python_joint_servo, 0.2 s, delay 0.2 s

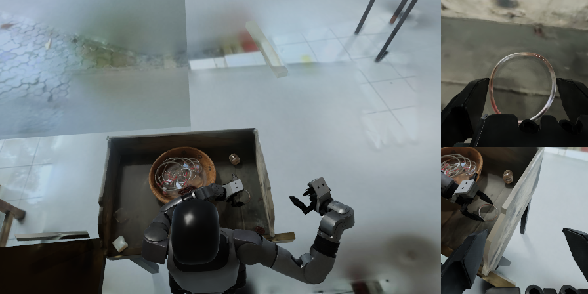R joints 36 -69 -79 -4 37 51 84, 171 -343 237, 70 40 -60, 48 -88 -3, 81. L joints -58 5 -56 16 -30 47 -19, 254 -158 17, 12 -73 -67, -99 -16 0, 69. Camera -174 -37 1068, 54 -4 -84, -5 -100 1
right.servo_j([0.635, -1.201, -1.376, -0.078, 0.648, 0.885, 1.469])
right.gripper.move(0.081)
left.servo_j([-1.009, 0.082, -0.980, 0.274, -0.517, 0.821, -0.326])
left.gripper.move(0.069)

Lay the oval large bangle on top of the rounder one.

left.servo_j([-0.830, 0.353, -0.801, -0.218, -0.676, 0.925, -0.348])
left.gripper.move(0.059)
